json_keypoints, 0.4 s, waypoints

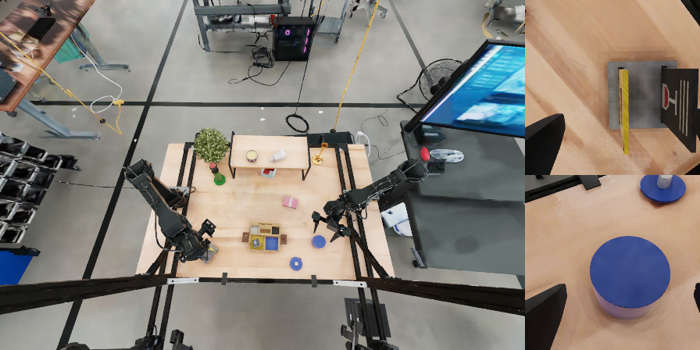R -167 -274 58, -67 36 -65, 47 89 0, 80. L -221 271 134, -14 -18 -97, -79 62 0, 78. Camera -302 11 1037, 42 1 -91, 1 -100 0
{"right": {"points": [-86.1, -317.4, 135.8, -190.3, -318.7, 58.1, -143.9, -230.3, 58.5]}, "left": {"points": [-204.0, 292.5, 251.0, -259.6, 301.4, 134.2, -182.6, 240.6, 134.1]}}

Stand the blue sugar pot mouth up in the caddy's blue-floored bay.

{"right": {"points": [-108.7, -303.4, 113.3, -213.1, -304.9, 35.9, -166.8, -216.4, 36.2]}, "left": {"points": [-203.8, 292.6, 250.9, -260.1, 301.9, 134.2, -182.1, 240.4, 134.0]}}
